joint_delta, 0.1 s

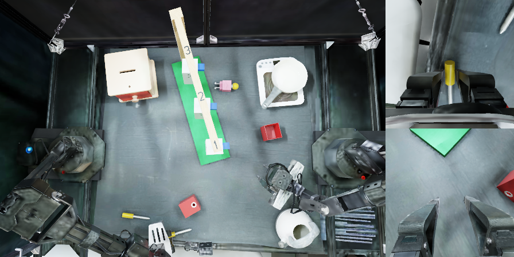R joints 38 -10 60 -67 45 121, -51 -189 66, 36 59 -73, 86 -51 1, 35. L joints -40 25 7 1 57 124, -280 126 17, 0 0 -100, 97 25 0, 14. Camera 3 2 851, 11 5 -99, 1 -100 -5

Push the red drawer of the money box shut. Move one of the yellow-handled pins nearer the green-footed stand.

R500500500500500500501 L500491497500512501486
